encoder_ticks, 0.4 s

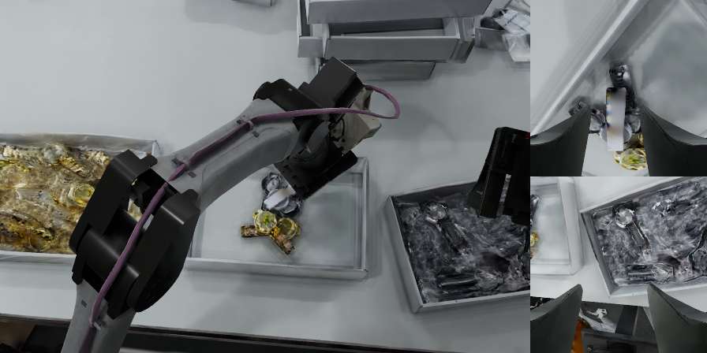R joints -17 80 80 -64 -19 -9, 293 -268 207, 49 19 -85, -1 -97 -22, 63. L joints -35 125 100 -49 3 14, 371 -27 39, 19 -20 -96, -75 -66 -1, 45. Camera -2 -16 861, 42 5 -91, 11 -99 0
1854,2961,2961,1316,1831,1948,63,1653,3472,3187,1486,2086,2202,45

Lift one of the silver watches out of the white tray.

1854,2961,2961,1316,1831,1948,63,1651,3481,3188,1488,2082,2202,45
